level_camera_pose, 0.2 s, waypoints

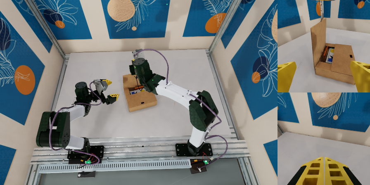R -30 686 605, -26 29 92, 96 1 27, 0. L -165 797 490, 85 17 49, 50 -1 -86, 92. Camera 956, -2 86 50, 100 2 0
R492672401474529592596501527000 L459699372585517549550499414092

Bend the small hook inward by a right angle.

R492682400473531591596500528000 L459699372585517550551500414093
